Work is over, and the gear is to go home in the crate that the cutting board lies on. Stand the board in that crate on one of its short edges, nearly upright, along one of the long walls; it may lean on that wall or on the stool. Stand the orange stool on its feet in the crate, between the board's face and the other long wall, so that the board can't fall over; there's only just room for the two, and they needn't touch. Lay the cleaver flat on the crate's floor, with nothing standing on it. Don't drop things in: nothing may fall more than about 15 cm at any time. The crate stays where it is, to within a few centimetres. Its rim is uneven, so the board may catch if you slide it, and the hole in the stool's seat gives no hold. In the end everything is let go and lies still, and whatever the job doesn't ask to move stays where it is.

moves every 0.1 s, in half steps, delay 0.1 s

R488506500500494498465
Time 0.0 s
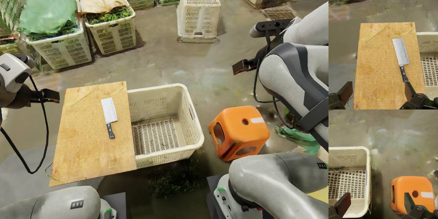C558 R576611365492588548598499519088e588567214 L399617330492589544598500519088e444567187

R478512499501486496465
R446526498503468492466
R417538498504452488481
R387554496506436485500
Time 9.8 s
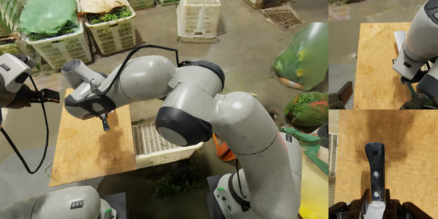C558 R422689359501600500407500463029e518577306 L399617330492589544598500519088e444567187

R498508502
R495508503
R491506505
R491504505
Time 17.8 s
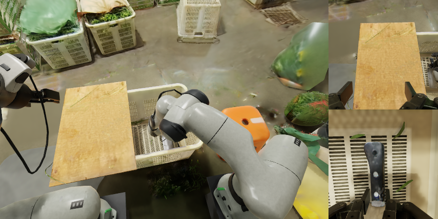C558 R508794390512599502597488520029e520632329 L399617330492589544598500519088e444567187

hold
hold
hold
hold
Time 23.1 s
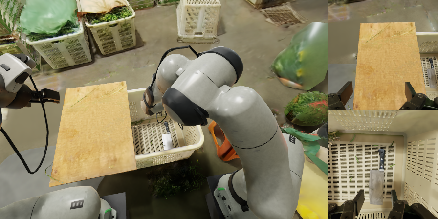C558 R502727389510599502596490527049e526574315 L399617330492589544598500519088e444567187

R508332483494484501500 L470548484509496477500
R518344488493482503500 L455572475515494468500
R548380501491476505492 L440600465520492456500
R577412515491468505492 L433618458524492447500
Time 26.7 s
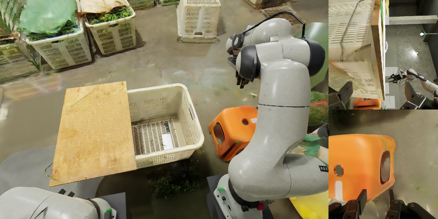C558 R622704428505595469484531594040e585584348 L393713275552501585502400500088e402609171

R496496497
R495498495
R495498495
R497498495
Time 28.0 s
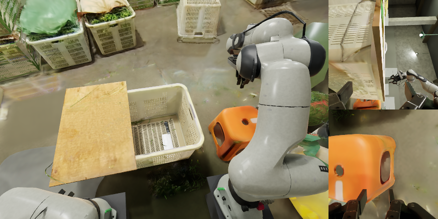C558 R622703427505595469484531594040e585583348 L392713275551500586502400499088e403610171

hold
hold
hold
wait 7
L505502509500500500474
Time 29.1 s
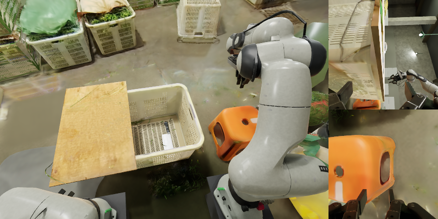C558 R621703428505595470484531594040e585583348 L393713275552500586501400499088e403610171

L510500518500500500474
L524500542500500500475
L535502564498500500490
L545504581e505528495
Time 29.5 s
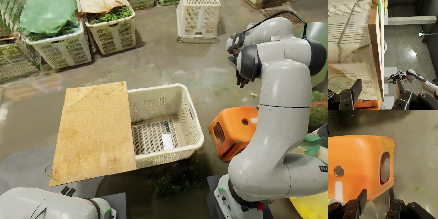C558 R621703428505595470484531594040e585583348 L394712278552500586501400499062e403611171

L552504588e505536495
L547506580
L539506566
L528508544
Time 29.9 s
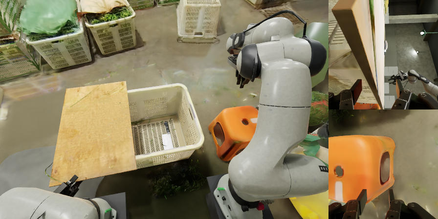C558 R621703428505595470484531594040e585583348 L401712291553500585502400499061e403614170

L520510527
L514510512
L509512505
L508512503
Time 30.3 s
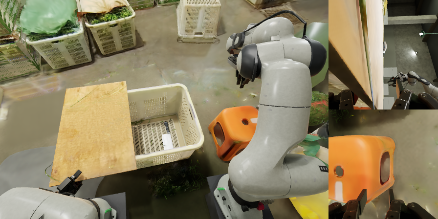C558 R621703428505595470484531594040e585583348 L403711294552500585502400498061e403616170

L508512501
L508510501498498500460
L510510501498498500460
L508508501498498498460
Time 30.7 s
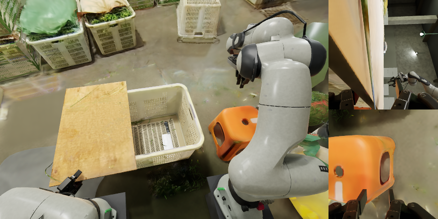C558 R621703428505595470484531594040e585583348 L403712294552500586502400499044e403617170

L508506503500500500460
L504504503500500500470
L500502502500500500481
L500498502502500500490
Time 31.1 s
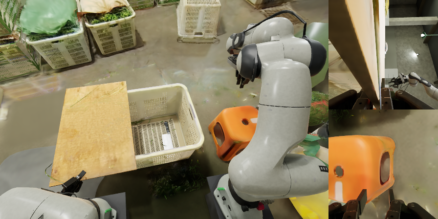C558 R621703428505595470484531594040e585583348 L404713295551501586501400500010e404617170

L500498502502500500490
L500498502502500500490
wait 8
L500486502498500500490
L497472504496502499490
L495434507486502496490
L490398511479502495490
L486354514469504493490
L488322514463504491490
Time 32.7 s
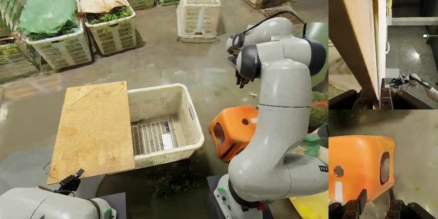C558 R621703428505595470484531594040e585583348 L400706297552506585500400507010e405609171

L493310517459504488490
L503316519457506488490e582286562
L510330526455506488490e589312567
L510344530457506488490
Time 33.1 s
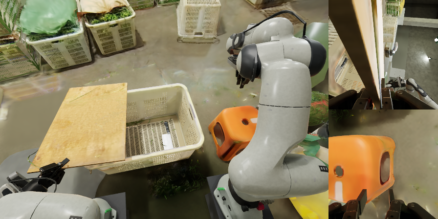C558 R621703428505595470484531594040e585583348 L394679303554520582497403525010e412587176

L507352537460504486490
L502356543460504486490
L499358552462502484490
L495356560464500485490
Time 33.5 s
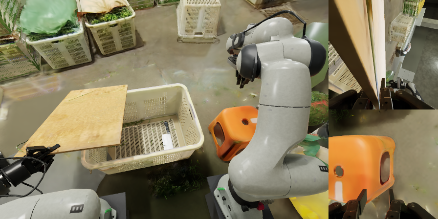C558 R621703428505595470484531594040e585583348 L394661310556533576495410543010e421573181

L496354572465500487490
L494350582465500489490
L499346595465498489490
L501344605465498491490
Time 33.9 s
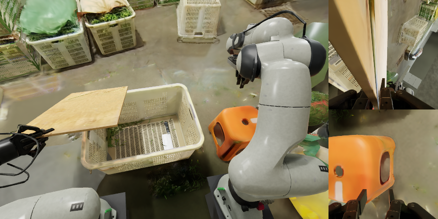C558 R621703428505595470484531594040e585583348 L394642321556547568489423562010e423566187

L506348616465498491490e455434576
L509352622465498493490e458420599
L512364629464498495490
L515368637464498495490
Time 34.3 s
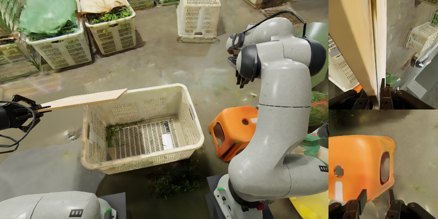C558 R621703428505595470484531594040e585583348 L395625336554558561485435575010e418559196

L521374647462498497490
L527376653462498497490
L533382662462500497490
L537386667462500499490
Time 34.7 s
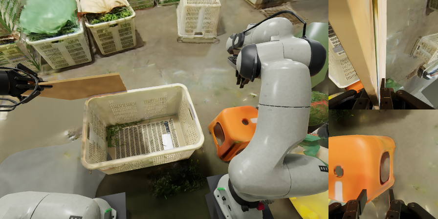C558 R621703428505595470484531594040e585583348 L397612354551569551482450585010e415548214

L540394673462500499490
L541398680462500499490
L543406680464502499490
L545412682466502499490
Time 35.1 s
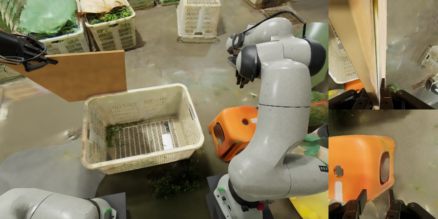C558 R621703428505595470484531594040e585583348 L400603375548579538480468592010e417541241

L541416667476504501490
L539418653484504500490
L541404621496506499490
L548384590507506497490
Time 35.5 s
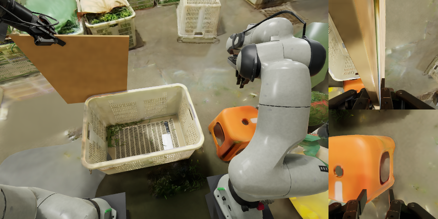C558 R621703428505595470484531594040e585583348 L402600393545585528479479596010e421541265

L565352554511506495490
L583326530513506492490
L601304514513508492490
L615298504511508492490
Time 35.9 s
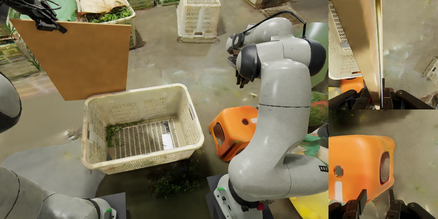C558 R621703428505595470484531594040e585583348 L405588401543586528478480595010e423543273

L618304497511508492490
L616316492511508492490
L598348492511508494490
L582374494509510493490
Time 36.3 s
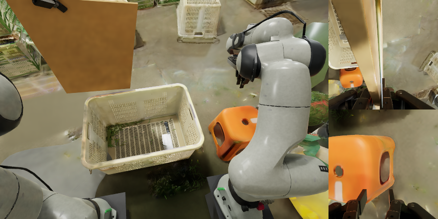C558 R621703428505595470484531594040e585583348 L416569400544585529477479595010e424543273

L563404495509510495490
L555424500509510495490
L550436503509510495490
L548440507509510495490
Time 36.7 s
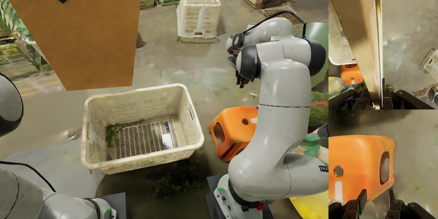C558 R621703428505595470484531594040e585583348 L418565399545585529477479595010e424543273

L548442507509510495490
L548442507509510495490
L543444508511508495490
L533452511510506497490
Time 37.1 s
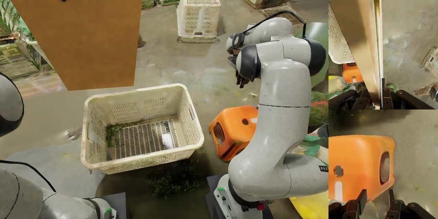C558 R621703428505595470484531594040e585583348 L422562399547584528479479596010e424543273

L519466511508502499490
L505480509
L493494505
L492502503
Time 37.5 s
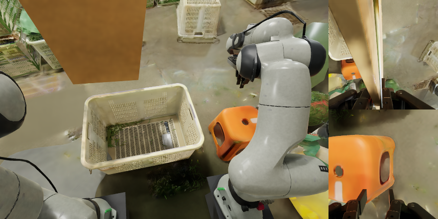C558 R621703428505595470484531594040e585583348 L425557400548582531481476595010e425543274

L492504501
L492504501
L492502499
L494500499
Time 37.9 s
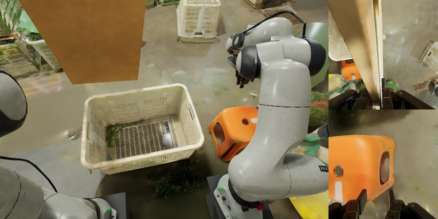C558 R621703428505595470484531594040e585583348 L424557400547583531480476595010e425543274

hold
hold
hold
hold
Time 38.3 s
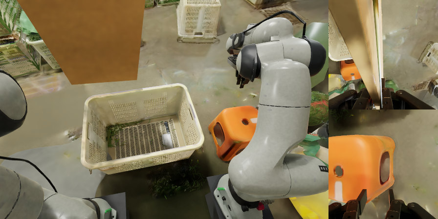C558 R621703428505595470484531594040e585583348 L424558400547583531480476595010e425543274

hold
L513498494
L526498488498502500490
L559496472496502499490
L587496456494502499490
L618494436490500501490
L637496419490500501490
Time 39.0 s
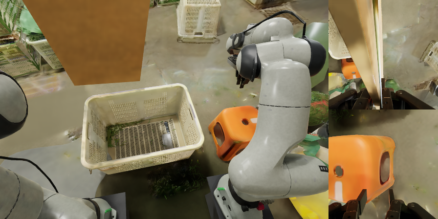C558 R621703428505595470484531594040e585583348 L432557399547583529480478596010e426542272

L633518420490502499490
L619542428490502499490
L589588458490502499490
L563626487490500501490
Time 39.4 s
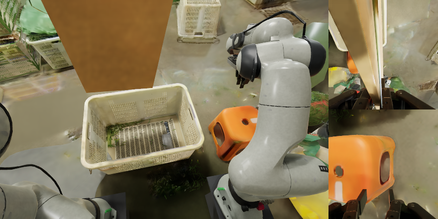C558 R621703428505595470484531594040e585583348 L452558392549584524480484597010e427540265

L541660510490500503490
L531676525491500505490
L526682528491504505490
L527680534493506503490
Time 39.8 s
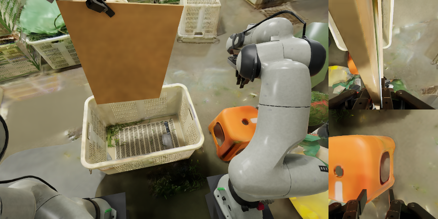C558 R621703428505595470484531594040e585583348 L456581396549585521477490597010e428540266

L527676538494508501490
L529672540494508499490
L523670538494508499490
L517670537494508499490
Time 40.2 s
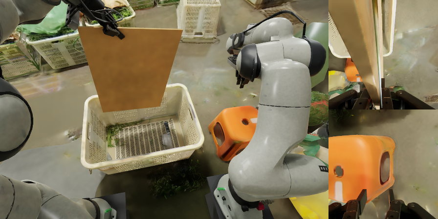C558 R621703428505595470484531594040e585583348 L459603403549585518477493597010e431542272

L509666534492506499490
L504664531492506499490
L498646526492508499490
L495630520494508497490
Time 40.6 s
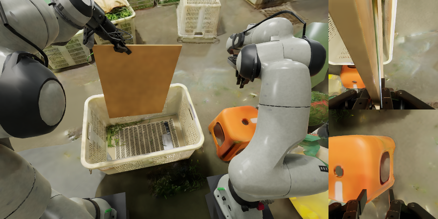C558 R621703428505595470484531594040e585583348 L460629411549586515477496597010e436547284

L492600513494508497490
L493574509497508495490
L490550503499508496490
L486536498499508494490
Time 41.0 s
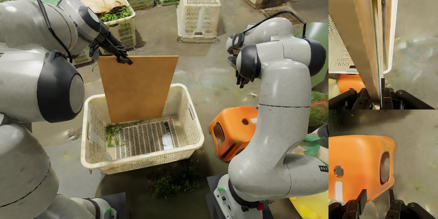C558 R621703428505595470484531594040e585583348 L457647416550586513477499597010e438553294

L475528490499508492490e475510517
L465526487500508488490e469508516
L452524485498508486490
L441526486498508484490
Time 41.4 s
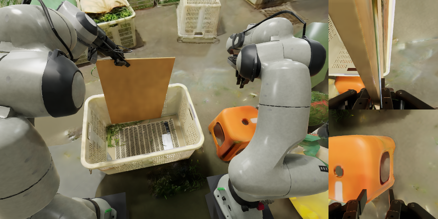C558 R621703428505595470484531594040e585583348 L452651417552584514476499597010e436555297

L439528485497510481490
L439528489495510481490
L448528499494510483490
L454526508492510485490
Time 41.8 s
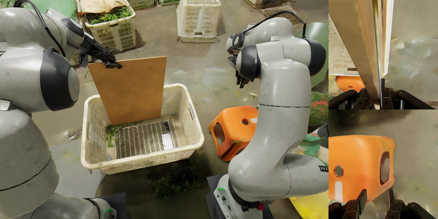C558 R621703428505595470484531594040e585583348 L439655418559579514475501597010e431559301

L470522514492510489490
L479518517491510491490
L492514513491510493490
L497512510491508493490
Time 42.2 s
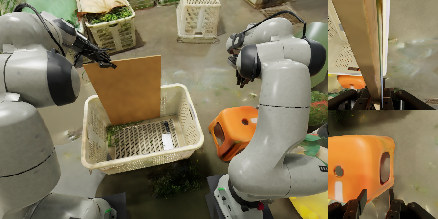C558 R621703428505595470484531594040e585583348 L434657421562577511477504597010e427564306

L502512502493506495490
L502512498495504495490
L503512496494502497490
L503512494
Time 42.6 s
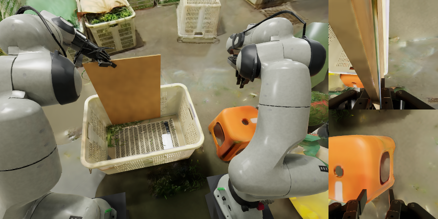C558 R621703428505595470484531594040e585583348 L433657422564576509479506598010e426567309

L503510492
L503510492
L505510491
L505510491
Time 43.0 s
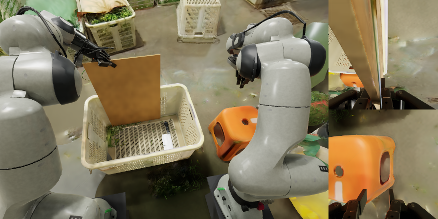C558 R621703428505595470484531594040e585583348 L433658423565576509479506598010e426568310

L505510491
L505510491
L505510491
L505510491
